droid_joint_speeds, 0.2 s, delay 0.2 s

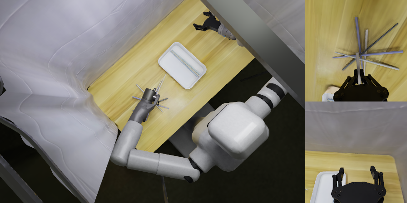R joints -9 65 14 -127 92 51 -35, 471 -325 332, 81 8 -58, 12 -99 2, 72. L joints -90 37 118 -101 96 -63 6, 330 130 90, -11 -4 -99, 91 39 -11, 7. Camera 295 177 1457, 3 -3 -100, -68 -73 0

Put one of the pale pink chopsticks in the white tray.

[0.00, 0.00, 0.00, 0.00, 0.00, 0.00, 0.00, 0.00, -0.13, -0.36, 0.18, 0.18, -1.34, 0.31, -0.87, 1.00]
